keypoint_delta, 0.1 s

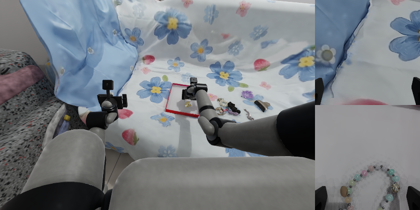R 232 574 632, 5 77 64, 100 0 -8, 80. L -216 436 477, -2 37 93, 100 0 2, 89. Base. Camera 617, 0 72 69, 100 -1 0

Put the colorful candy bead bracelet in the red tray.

R495466499494498502503499503 L500500500500500500500500500 B500500500
